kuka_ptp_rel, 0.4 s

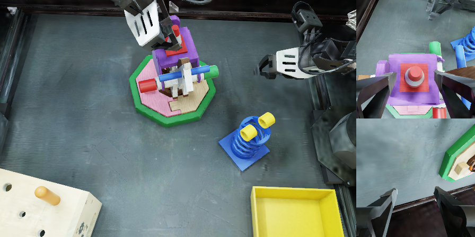R joints -39 -29 67 -6 15 49, 170 -257 88, 40 45 -80, -24 89 38, 59. L joints 18 4 6 -3 39 4, 155 -19 226, 17 -63 -76, -97 -26 0, 48. Camera -261 -11 699, 44 -4 -90, 1 -100 5

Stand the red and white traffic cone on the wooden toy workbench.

L: PTP_REL {A1 0.25, A2 0.09, A3 0.02, A4 -0.08, A5 0.00, A6 0.16}
L: GRIP(6.7)
